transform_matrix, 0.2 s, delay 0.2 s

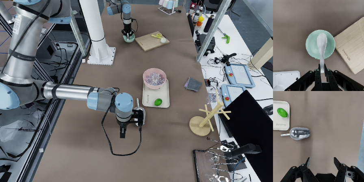R 330 -839 198, -8 -1 -100, 5 -100 0, 88. L 250 192 97, 0 1 -100, 100 -6 0, 16. Camera 425 -1130 1004, -4 57 -82, 100 7 0
right matrix: 0.995 0.049 -0.082 0.330 0.049 -0.999 -0.008 -0.839 -0.083 0.004 -0.997 0.198; gripper: 0.088
left matrix: 0.058 0.998 0.001 0.250 0.998 -0.058 0.010 0.192 0.010 0.000 -1.000 0.097; gripper: 0.016

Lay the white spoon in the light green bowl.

left matrix: 0.102 0.995 0.001 0.233 0.995 -0.102 0.001 0.192 0.001 0.001 -1.000 0.100; gripper: 0.000
